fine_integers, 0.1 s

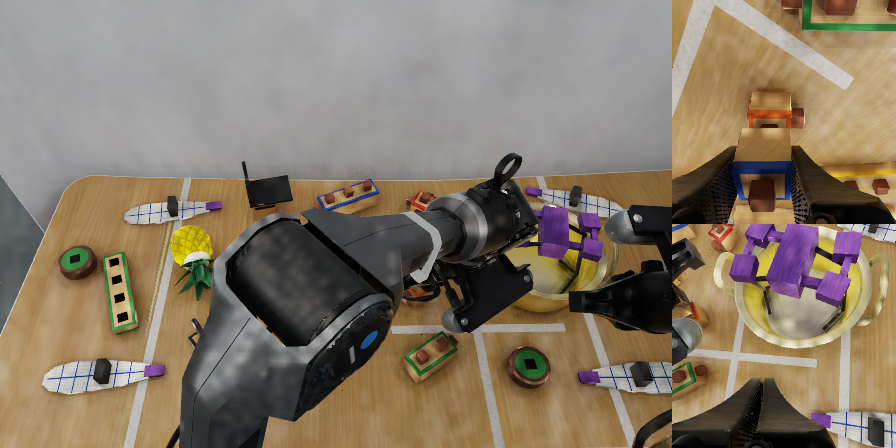R 228 -245 153, 46 24 -85, 12 -97 -21, 2. L 318 -75 68, 28 18 -94, -56 83 -1, 31. Camera -51 43 661, 60 0 -80, 0 -100 0
22837,-24465,15273,-28196,-896,-7165,205,31799,-7487,6791,-8287,26900,1300,3089

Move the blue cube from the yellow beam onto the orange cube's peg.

22833,-24463,15292,-28198,-898,-7167,296,31695,-7401,6203,-8309,26906,1310,1888
